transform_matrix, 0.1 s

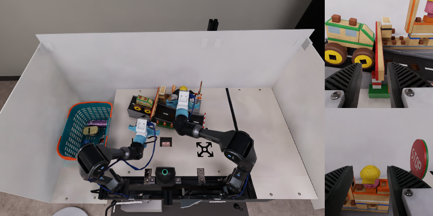R 421 -64 235, 97 -14 -19, -14 -99 -1, 49. L 329 130 124, 94 -21 -26, -22 -98 -1, 34. Camera -196 35 1006, 56 2 -83, 0 -100 -2
right matrix: 0.188 -0.141 0.972 0.421 -0.032 -0.990 -0.137 -0.064 0.982 -0.005 -0.191 0.235; gripper: 0.049
left matrix: 0.252 -0.217 0.943 0.329 -0.064 -0.976 -0.207 0.130 0.966 -0.008 -0.260 0.124; gripper: 0.034

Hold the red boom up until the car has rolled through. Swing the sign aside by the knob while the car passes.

right matrix: 0.176 -0.201 0.964 0.412 -0.036 -0.980 -0.198 -0.083 0.984 0.000 -0.180 0.220
left matrix: 0.251 -0.217 0.943 0.329 -0.064 -0.976 -0.207 0.130 0.966 -0.008 -0.259 0.124
